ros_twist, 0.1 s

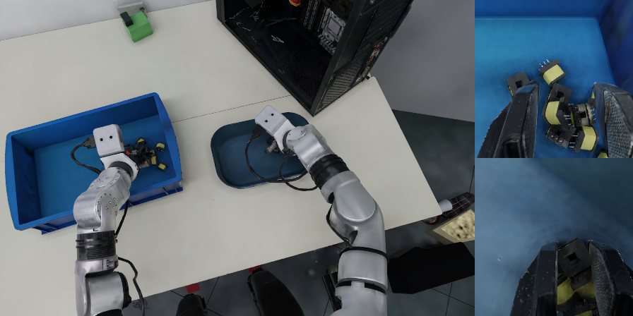R 425 -182 19, 48 19 -86, 55 -82 13, 15. L 466 142 74, 76 -19 -63, -8 -98 20, 32. Camera 118 -9 761, 35 -9 -93, -25 -97 0

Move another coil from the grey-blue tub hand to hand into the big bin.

right_twist: {linear: {x: -0.033, y: 0.008, z: 0.100}, angular: {x: -0.04, y: -0.22, z: 0.31}}
right_gripper: {position: 0.000}
left_twist: {linear: {x: -0.078, y: -0.034, z: 0.121}, angular: {x: -0.35, y: 0.10, z: -0.34}}
left_gripper: {position: 0.033}
